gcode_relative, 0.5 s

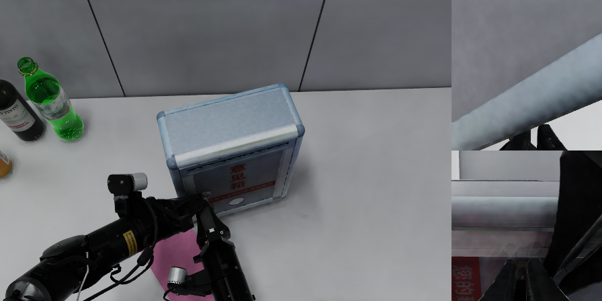R 375 34 144, 94 32 -7, 7 2 100, 4. L 382 46 170, 55 -72 -42, -31 -65 70, 4. Camera 150 -12 861, 42 1 -91, -1 -100 -1

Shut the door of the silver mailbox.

T1 G91 G1 X-10.4 Y-4.5 Z1.0 A-0.2 B0.5 C0.0 S0.0
T2 G91 G1 X-8.2 Y-9.0 Z-0.5 A-0.4 B-0.1 C-2.0 S4.6
